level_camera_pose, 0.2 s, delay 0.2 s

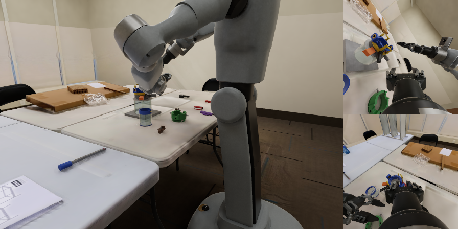R -133 164 1267, -70 71 -3, -3 0 100, 31. L -29 191 1185, 19 20 96, 48 -87 8, 75. Camera 371, 0 29 96, 100 0 0
R467541567430571497497500600031 L493548546519520596548413508075

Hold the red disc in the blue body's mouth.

R467541567430571497497500600032 L521565565543535583578438486076
